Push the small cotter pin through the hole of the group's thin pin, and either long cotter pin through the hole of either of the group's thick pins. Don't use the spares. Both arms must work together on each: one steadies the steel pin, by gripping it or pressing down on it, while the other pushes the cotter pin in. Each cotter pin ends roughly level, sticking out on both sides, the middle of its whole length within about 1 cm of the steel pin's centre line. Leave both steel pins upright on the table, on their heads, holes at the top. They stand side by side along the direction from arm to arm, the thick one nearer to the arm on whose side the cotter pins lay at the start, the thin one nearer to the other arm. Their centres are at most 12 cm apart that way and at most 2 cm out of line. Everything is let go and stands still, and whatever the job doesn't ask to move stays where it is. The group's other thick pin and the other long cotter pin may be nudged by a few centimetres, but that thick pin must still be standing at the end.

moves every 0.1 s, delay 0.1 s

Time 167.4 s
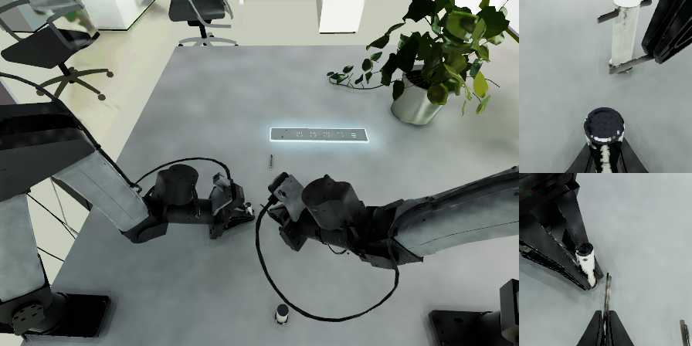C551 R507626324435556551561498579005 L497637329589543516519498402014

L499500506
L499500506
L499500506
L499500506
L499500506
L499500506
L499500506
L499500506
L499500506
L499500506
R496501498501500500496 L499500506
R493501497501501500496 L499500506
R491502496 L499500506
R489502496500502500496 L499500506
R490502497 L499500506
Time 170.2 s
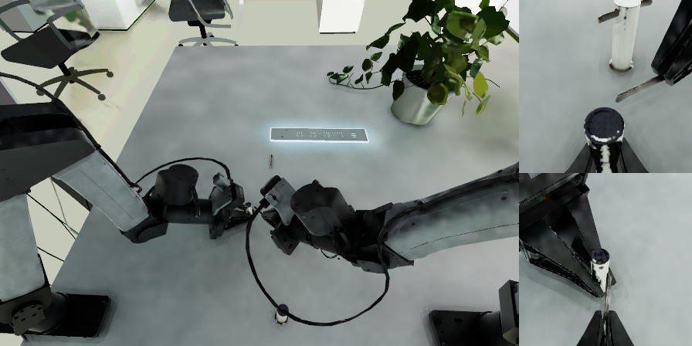C551 R504627323436556553562498578005 L497637329589543516519498402014

L499500506
L499500506
R499499499 L499500506
R499499497 L499500506
R499499498 L499500506
R499499498 L499500506
L499500506
L499500506
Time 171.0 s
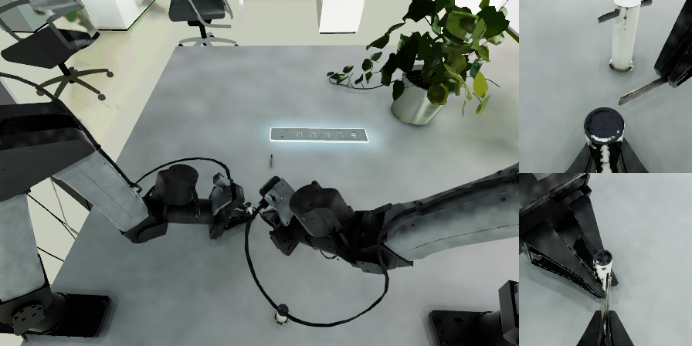C551 R503627322436556553562498578005 L497637329589543516519498402014

L499500506
L499500506
L499500506
L499500506
L499500506
R498499501 L499500506
R496499501 L499500506
R495499501 L499500506
R496501501 L499500506
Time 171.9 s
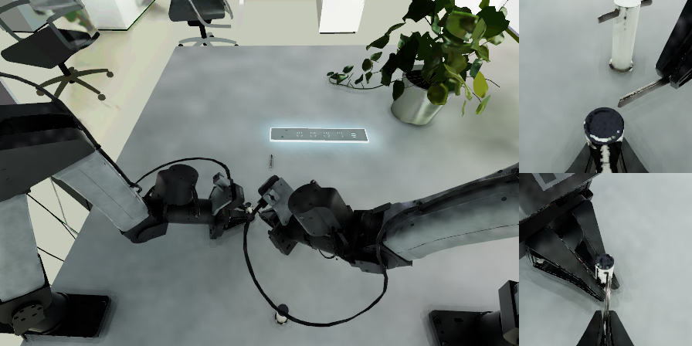C551 R502626322435555553562498578005 L497637329589543516519498402014

R497504500 L499500506
R497504499 L499500506
R497504498 L499500506
R497504497 L499500506
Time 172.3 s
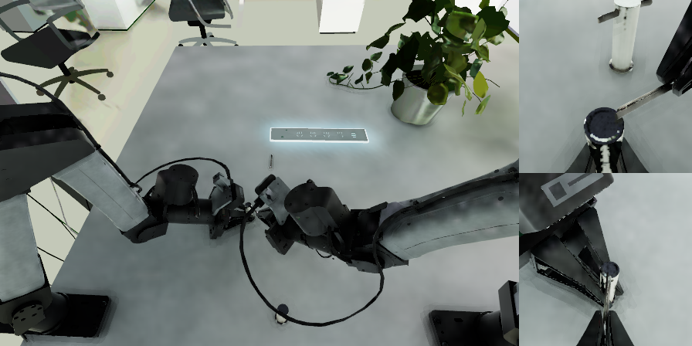C551 R501626322435555553562498578005 L497637329589543516519498402014

R497504497 L499500506
R497504497 L499500506
R499503499498499498496 L499500506
R500503502497497497496 L499500506
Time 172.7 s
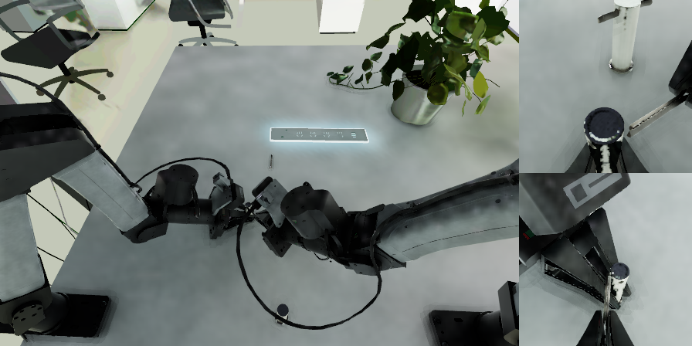C551 R500626321436556552562498579005 L497637329589543516519498402014

R501501505496494496496 L499500506
R500498505495490495496 L499500506
R501496508494487494496 L499500506
R499492508495484495496 L499500506
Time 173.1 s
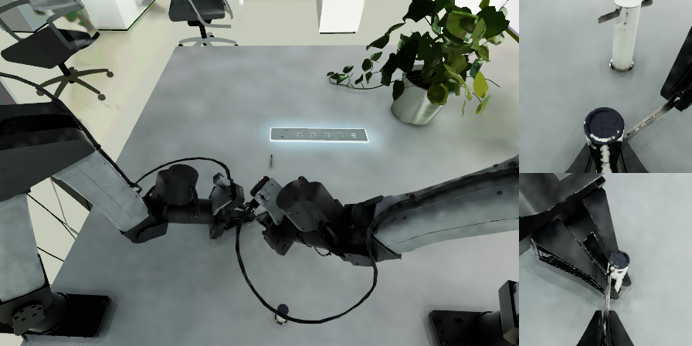C551 R501629322439566544558498582005 L497637329589543517519499402014

R496488506497486499496 L499500505
R494486505498485499496 L499500505
R494485506498484498496 L499500504
R494486506499486500496 L499500504
